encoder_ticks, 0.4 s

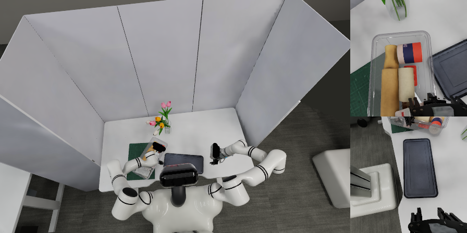R joints 23 54 -139 -100 -87 -45 129, 260 -257 170, 8 33 -94, 97 -23 1, 41. L joints -45 -98 144 87 141 69 -216, 322 135 85, 23 -4 -97, -56 -82 -10, 2. Camera -110 15 1469, 50 -3 -86, -11 -99 -2
2309,2667,463,907,1061,1533,3511,41,1540,928,3689,3040,3656,2830,-404,2

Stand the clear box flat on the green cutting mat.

2309,2667,463,907,1061,1533,3511,40,1567,951,3621,2978,3642,2846,-489,0
